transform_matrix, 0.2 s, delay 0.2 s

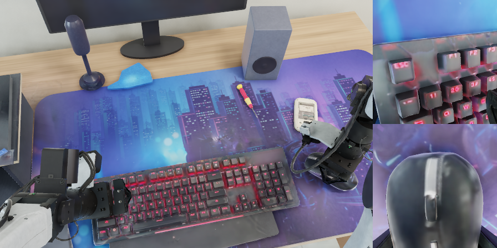R 281 -397 33, -5 4 -100, 64 -77 -6, 62. L 307 119 39, 38 -34 -86, -14 -94 31, 98. Camera -15 4 751, 56 -11 -82, -19 -98 0
right matrix: 0.768 0.638 -0.054 0.281 0.640 -0.767 0.037 -0.397 -0.018 -0.063 -0.998 0.033; gripper: 0.062
left matrix: 0.913 -0.139 0.384 0.307 -0.002 -0.941 -0.337 0.119 0.408 0.307 -0.860 0.039; gripper: 0.098

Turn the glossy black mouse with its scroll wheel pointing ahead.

right matrix: 0.999 0.053 -0.001 0.294 0.053 -0.999 0.012 -0.393 -0.001 -0.012 -1.000 0.039; gripper: 0.056
left matrix: 0.913 -0.139 0.384 0.307 -0.002 -0.942 -0.336 0.119 0.408 0.306 -0.860 0.039
